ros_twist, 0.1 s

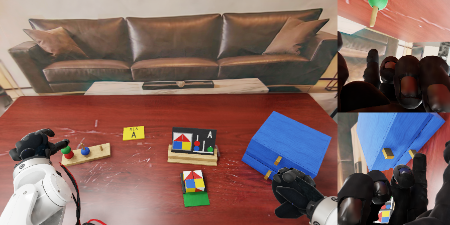R 376 -353 127, 19 -68 -71, -91 -39 13, 24, tips -52 -138 167, -25 -167 160, -30 -151 102, -14 -149 95, -3 -130 70. L 542 358 136, 79 -20 -58, 38 90 20, 43, tips -35 129 203, -16 173 194, -1 133 118, 2 131 100, 14 126 83. Camera 165 -9 616, 73 1 -68, 1 -100 0

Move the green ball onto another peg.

right_twist: {linear: {x: 0.064, y: 0.004, z: -0.061}, angular: {x: 0.01, y: 0.03, z: -0.01}}
right_gripper: {position: 0.028}
right_thumb: {thumb_x: 0.000, thumb_y: 0.000, thumb_z: 0.000}
right_index: {index_x: 0.000, index_y: 0.000, index_z: 0.000}
right_middle: {middle_x: 0.000, middle_y: 0.000, middle_z: 0.000}
right_ring: {ring_x: 0.000, ring_y: 0.000, ring_z: 0.000}
right_little: {little_x: 0.000, little_y: 0.000, little_z: 0.000}
left_twist: {linear: {x: 0.007, y: 0.012, z: -0.081}, angular: {x: 0.00, y: 0.00, z: 0.00}}
left_gripper: {position: 0.043}
left_thumb: {thumb_x: 0.000, thumb_y: 0.000, thumb_z: 0.000}
left_index: {index_x: 0.000, index_y: 0.000, index_z: 0.000}
left_middle: {middle_x: 0.000, middle_y: 0.000, middle_z: 0.000}
left_ring: {ring_x: 0.000, ring_y: 0.000, ring_z: 0.000}
left_little: {little_x: 0.000, little_y: 0.000, little_z: 0.000}
